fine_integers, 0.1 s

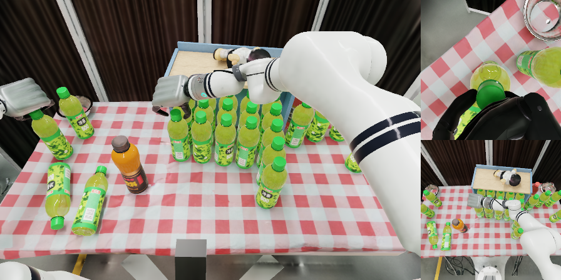R 496 110 198, -14 -1 -99, 14 99 -3, 45, tips -36 93 116, -53 129 134, -44 85 76, -55 85 59, -71 83 44. L 484 518 197, 14 17 -98, 79 -61 1, 30, tips 28 97 112, 49 122 134, 51 84 90, 60 82 69, 72 87 49. Camera -20 -15 704, 64 3 -76, 5 -100 0
49573,11007,19756,-2153,-29951,253,4520,-3619,9319,11604,-5258,12895,13390,-4424,8512,7634,-5492,8516,5950,-7137,8289,4382,48352,51818,19682,-27206,-13413,-3089,2956,2760,9701,11161,4931,12188,13388,5087,8439,9037,5987,8195,6856,7168,8666,4911

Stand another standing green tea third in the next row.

49930,10172,22350,-2284,-30020,349,5190,-3587,9376,11535,-5254,12821,13377,-4424,8512,7634,-5491,8517,5948,-7137,8289,4382,48352,51913,20062,-27173,-13429,-3093,0,2761,9700,11163,4930,12177,13385,5087,8439,9036,5989,8195,6858,7168,8666,4911
